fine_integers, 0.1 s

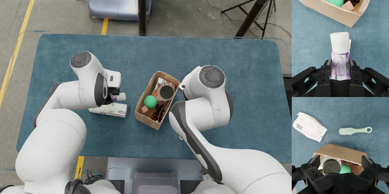R 387 -122 265, 16 1 -99, -96 24 -15, 85. L 421 205 197, -1 -15 -99, -100 6 0, 30. Camera 73 56 1139, 34 -1 -94, 0 -100 1
38679,-12222,26490,-18593,23611,-1301,8490,42107,20511,19745,20725,-22072,1572,3038

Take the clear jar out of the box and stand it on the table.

41016,-8591,24586,-17433,24060,-1307,8490,41797,22547,16247,20701,-22861,887,1
